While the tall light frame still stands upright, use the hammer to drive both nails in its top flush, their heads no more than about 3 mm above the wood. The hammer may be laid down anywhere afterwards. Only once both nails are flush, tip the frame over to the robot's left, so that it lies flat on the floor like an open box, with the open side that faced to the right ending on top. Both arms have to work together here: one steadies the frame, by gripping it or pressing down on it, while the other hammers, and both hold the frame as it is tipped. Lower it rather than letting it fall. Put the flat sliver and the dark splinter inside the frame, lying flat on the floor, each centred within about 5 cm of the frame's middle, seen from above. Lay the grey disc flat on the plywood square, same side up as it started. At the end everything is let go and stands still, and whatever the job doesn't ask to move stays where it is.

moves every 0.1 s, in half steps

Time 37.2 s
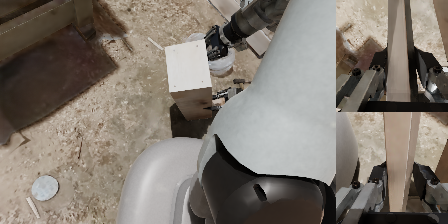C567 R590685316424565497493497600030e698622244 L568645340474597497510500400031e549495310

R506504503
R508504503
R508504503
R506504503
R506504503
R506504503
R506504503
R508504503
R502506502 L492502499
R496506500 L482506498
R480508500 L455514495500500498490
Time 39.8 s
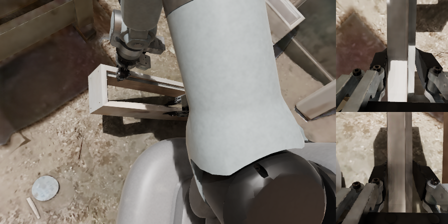C567 R553703313426567496492496600030e671634252 L507689335493600500510501400031e506524321

R463546496 L461586492501498472490
R463548496 L465588496503500472490
R468546498 L472584497501500474490
R472546499e474500523 L477580496501500474490
R478540498500500498490e481496524 L486570500502500478490e458584480
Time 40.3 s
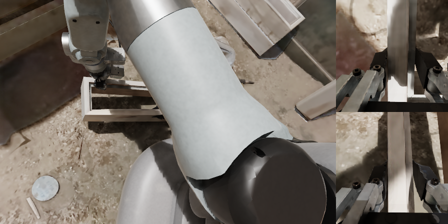C567 R545715312426567496491496600030e663636254 L497710333514599502510501401031e491545318

R484536498 L494562499502500480490e466578480
R486528502 L500548502500500484490
R490522501 L504540502500500486490
R494514503 L508524501501502490490
R496510500e502494520 L512514501499500492490
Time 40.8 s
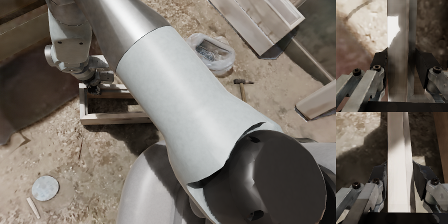C567 R542720311426567496491496600030e659636257 L494721333524597503510501401031e486559315

R498504502e506492517 L514506500
L514500498
L516498498
L516498498
L516498498
L516498498
L514498498
L514498498
R498502500 L514502498
R498504500 L512506499499502494490
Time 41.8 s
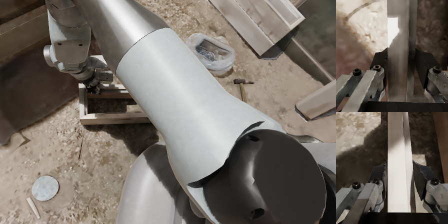C567 R542721311426567496491496599030e660635259 L493722333525597503511500401030e486561315

R498506500 L512508499499502494490
R496506500 L512510499499500494490
R496508498e502494516 L512510497499500494490
R498508498500498500490e504492520 L512510497499500494490
R498508500 L512508497499502494490
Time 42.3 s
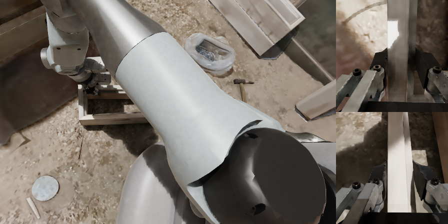C567 R541722311426567495490496599030e660634261 L493724333527596503511500401031e486564314

R498506500 L512508499499502494490
R500500500 L500500500500500500490
R500500500 L500500500
hold
hold
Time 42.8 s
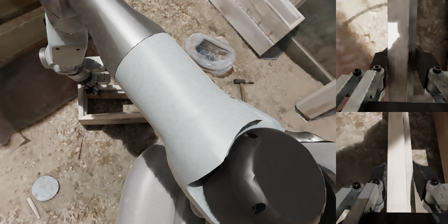C567 R541722311426567495490496599030e659634261 L493724333528596503511500401031e486564314

hold
R500500500500500500516 L500500498500500500515
R500500500500500500516 L500500498500500500515
R500500498500500500514 L500500498500500500513
R498498496500498502506 L498500500500500500506
R498498496
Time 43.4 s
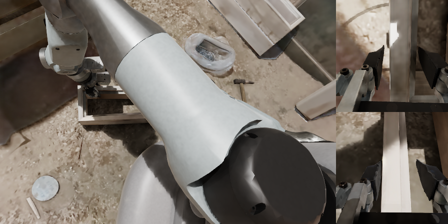C567 R541723312426567495490496599045e660634261 L493724333529596503510500401044e486564314

hold
hold
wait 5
R514488500 L498490500
R526476501 L496482500
R559446508 L490460497
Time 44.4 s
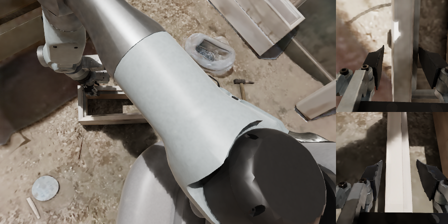C567 R545720311426567494489496599045e665633260 L492721334528596503510500401044e484561312

R579422509 L485442494
R603416519502504500500 L480424480504492498500
R611422520500506500500 L480416468506486495500e436418433
R621436525500510500500 L487434437509476491500e419434404
R626446531502512500500 L498450426515466486500
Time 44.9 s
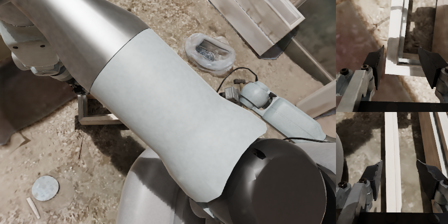C567 R573703316426568498494497600045e688626254 L485704327530594514523507403044e471546299

R628452528500512500500 L502466409514462484500
R629456524500512500500 L505470413516462484500
R630456526500512500500e563462449 L505478417516462484500
R629458524500512498500e555464450 L503488413512462485500
R629458524500514500500 L499500414509460487500e473522437
